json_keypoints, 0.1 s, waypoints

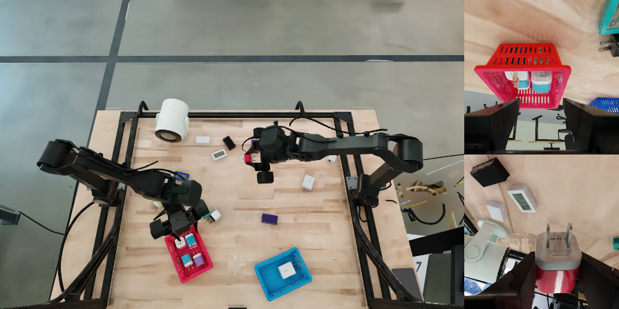R 110 -37 138, 17 68 -71, -95 -7 -29, 28. L -142 166 89, -56 -28 -78, 45 -89 0, 53. Camera -292 21 1027, 43 0 -91, 0 -100 0
{"right": {"points": [89.2, -118.4, 223.7, 132.7, -35.3, 145.1, 86.8, -38.6, 130.9]}, "left": {"points": [-74.3, 199.1, 182.5, -125.6, 132.9, 89.1, -158.4, 198.6, 89.4]}}

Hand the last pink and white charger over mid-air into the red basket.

{"right": {"points": [-2.6, -99.8, 243.9, 10.1, -3.4, 172.9, -8.1, -8.1, 166.0]}, "left": {"points": [-74.0, 198.7, 181.6, -125.3, 131.8, 88.5, -158.3, 198.2, 88.4]}}
